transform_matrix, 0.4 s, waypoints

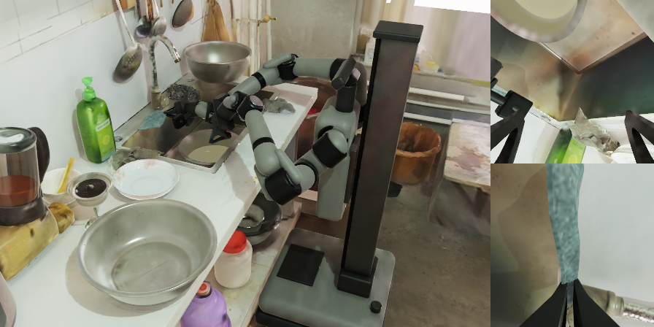R 635 36 747, 96 12 -27, 27 3 96, 5. L 397 151 788, 58 0 -81, -51 77 -37, 89. Camera -237 1417 1618, 31 -77 -56, -93 -37 0
right matrix: -0.121 0.267 0.956 0.635 0.993 0.028 0.118 0.036 0.005 0.963 -0.268 0.747; gripper: 0.005
left matrix: -0.629 -0.514 0.584 0.397 -0.635 0.773 -0.004 0.151 -0.450 -0.373 -0.812 0.788; gripper: 0.089

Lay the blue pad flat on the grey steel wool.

right matrix: -0.114 0.238 0.964 0.581 0.993 0.034 0.109 -0.043 -0.007 0.971 -0.241 0.774; gripper: 0.002
